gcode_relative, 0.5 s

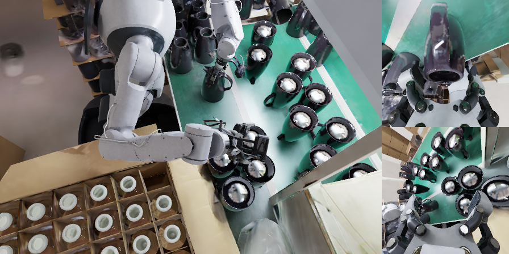R 358 -517 390, 79 21 -58, -21 -79 -57, 121. L 318 -49 165, -15 8 -99, -49 -87 0, 103. Camera 129 -823 1147, 4 45 -89, 100 -8 0

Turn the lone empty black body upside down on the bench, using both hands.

T2 G91 G1 X0.8 Y0.0 Z0.3 A0.0 B0.0 C0.0 S49.0
